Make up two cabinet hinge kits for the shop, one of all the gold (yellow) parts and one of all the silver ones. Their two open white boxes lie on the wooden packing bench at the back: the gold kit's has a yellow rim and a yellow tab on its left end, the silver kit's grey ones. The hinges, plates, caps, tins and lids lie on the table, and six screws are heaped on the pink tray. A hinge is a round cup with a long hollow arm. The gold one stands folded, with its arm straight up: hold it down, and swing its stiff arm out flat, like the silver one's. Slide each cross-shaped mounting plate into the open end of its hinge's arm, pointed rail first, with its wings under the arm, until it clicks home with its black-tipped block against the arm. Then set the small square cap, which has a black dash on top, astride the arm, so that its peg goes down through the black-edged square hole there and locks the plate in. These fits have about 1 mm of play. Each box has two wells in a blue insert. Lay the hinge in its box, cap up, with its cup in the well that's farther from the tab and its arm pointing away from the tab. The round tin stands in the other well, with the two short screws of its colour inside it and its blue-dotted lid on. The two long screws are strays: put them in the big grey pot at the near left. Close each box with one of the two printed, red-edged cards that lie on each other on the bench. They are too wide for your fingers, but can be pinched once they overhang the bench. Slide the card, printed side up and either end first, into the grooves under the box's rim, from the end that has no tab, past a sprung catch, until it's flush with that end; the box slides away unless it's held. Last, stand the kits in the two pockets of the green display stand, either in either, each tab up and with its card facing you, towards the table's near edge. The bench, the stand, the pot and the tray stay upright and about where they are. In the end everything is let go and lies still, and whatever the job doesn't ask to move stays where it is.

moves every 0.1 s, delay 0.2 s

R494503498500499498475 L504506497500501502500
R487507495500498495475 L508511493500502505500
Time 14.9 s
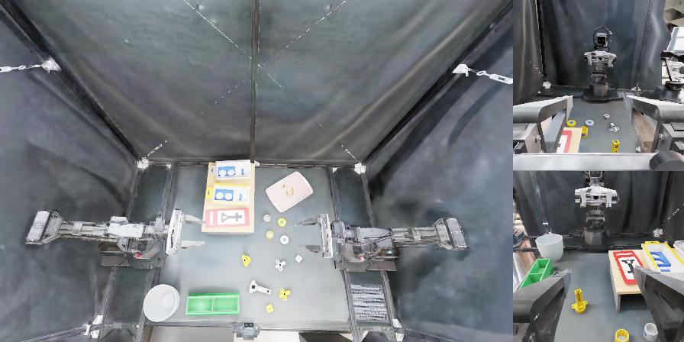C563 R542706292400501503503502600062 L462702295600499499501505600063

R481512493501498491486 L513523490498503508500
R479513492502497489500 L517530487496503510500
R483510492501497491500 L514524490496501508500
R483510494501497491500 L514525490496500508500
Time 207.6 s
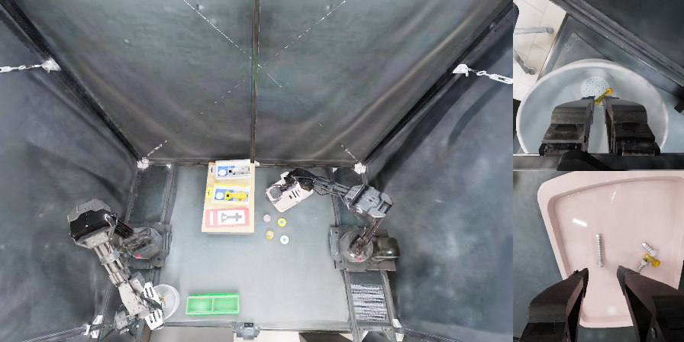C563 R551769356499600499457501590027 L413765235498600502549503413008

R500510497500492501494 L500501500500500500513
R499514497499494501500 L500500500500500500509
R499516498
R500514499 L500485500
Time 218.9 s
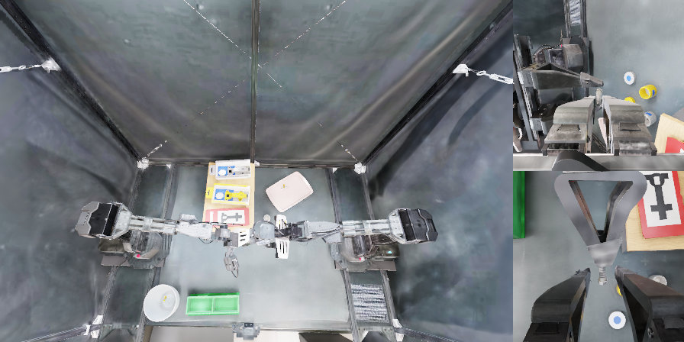C563 R515727291439579502503500600023 L513724290580560499560420499005

R519505526502505497500 L467497484501504503496
R517512535503505494500 L463501481501505505496
R513513529503503494500 L470503484501504505496
R513515529503503493500 L470505485501505505496
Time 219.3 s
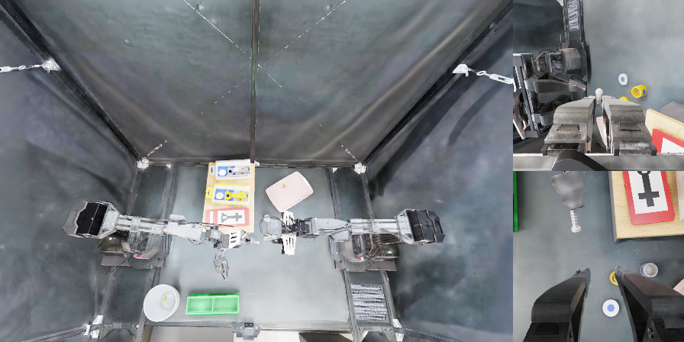C563 R521727296440580505506499600023 L504721287579562496562421497005

R514518530503502492500 L467506483501506507496
R515521534504502490500 L464506481501506508496
R515522536503503489500 L462507479501507508496
R515523535502503489500 L461509479501507508496
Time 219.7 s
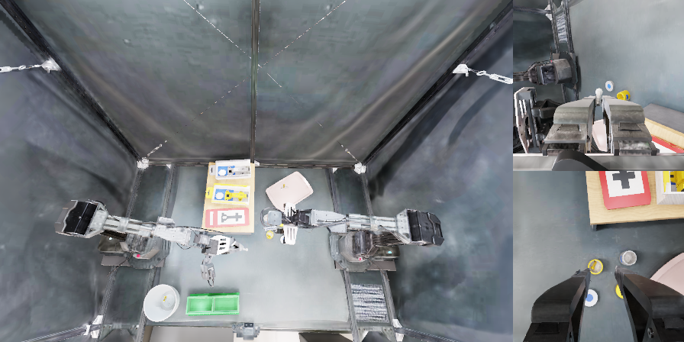C563 R525731307447584510509494599023 L494722281574567492567426492005

R514520535502502490500 L462509479501508508496
R514519535502502490500 L462510479502508509496
R513519535501502490500 L462510479502509509496
R512517534500502490500 L462509480502509508496
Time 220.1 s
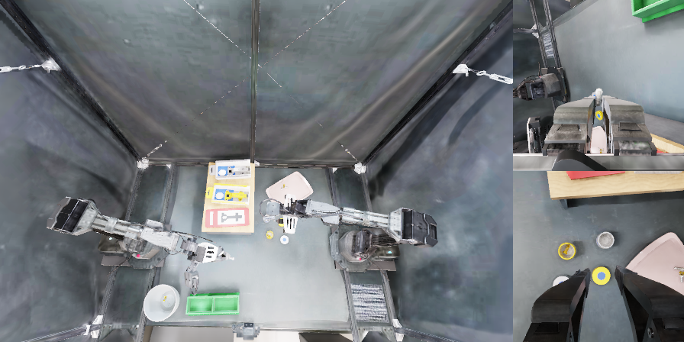C563 R531739319459590514510489599023 L481724273567573487572432486005

R512517535500502490500 L462511481503510509496
R512518536499501490500 L462511480503511509496
R512517535499501491500 L463512480503511509496
R512517535498501492500 L463511481504512509496
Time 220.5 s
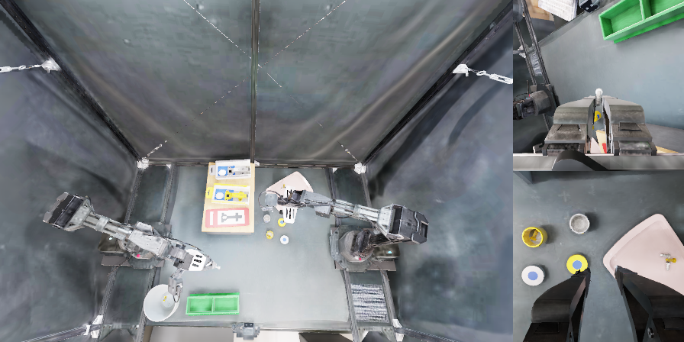C563 R535746331472595515510488599023 L468725265558579481576439477005

R512518535497501492500 L463512481505512509496
R512517534497501492500 L464512482505512509496
R512517533497501492500 L466512483505512509496
R512518534496500493500 L467512484505512509496
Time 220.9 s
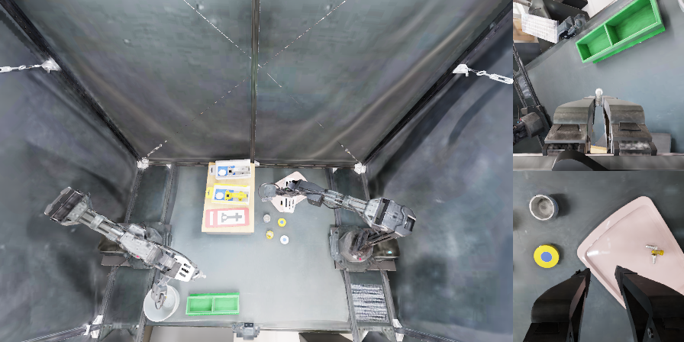C563 R540753343483598512509489599023 L456728257547585477577447464005

R512517534496499493500 L469512485505512509496
R512518534496500494500 L469512485506512509496
R512518533496499495500 L470510485506512508496
R511518532496499495500 L472510485506512508496
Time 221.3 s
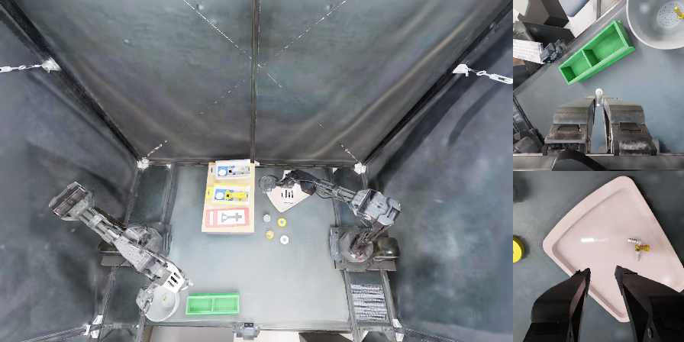C563 R544760354493599507508494599023 L445730251536590476576457451005

R510517529496499496500 L470510484508514509496
R508516525496498496500 L467510481509515510496
R505508515497499498500 L465510480510517511496
R502501507 L466511481511517511496
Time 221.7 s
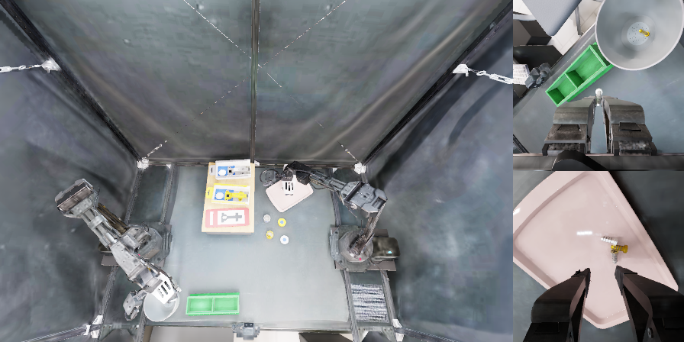C563 R548768364499600502506498600023 L434733246524595478571468437005

R500497502 L468511482512516510496
R499495502 L468511482513516509496
R499495501 L471514484514515509496
R499496501 L474517486515514510496
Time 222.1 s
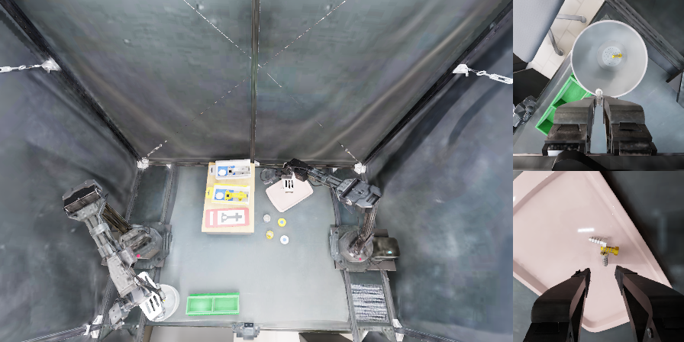C563 R549770367501600499506500600023 L422737239508599488560485421005

R500496501 L484527493510508507496
R500496501 L493536498505504503496
R500497501 L498529501502502501496
R500497501 L498530504502501502496
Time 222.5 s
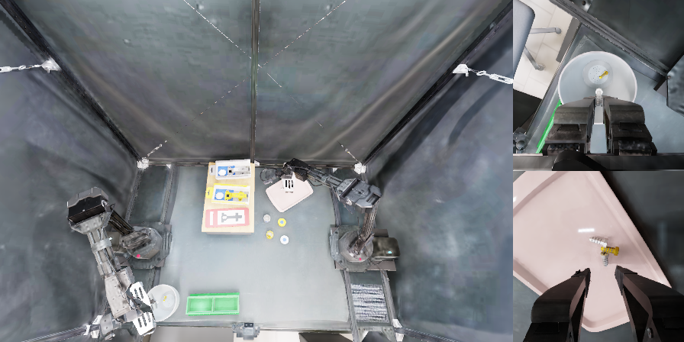C563 R549770367501600499505501600023 L414743235499600500550501413005

R499497501 L497531505502501501496
R499497501 L498532505503501501496
R500498501 L498522505503502501496
L497519505502501501496
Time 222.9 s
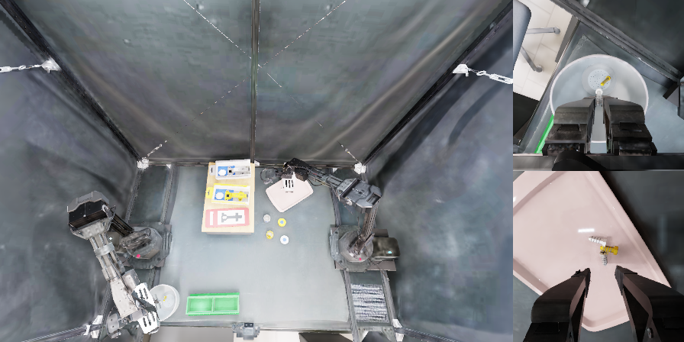C563 R549770367501600499505501600023 L414753234499600500549500413005

L497519505
L497519506
L497517506503501502496
L497515506503501502496
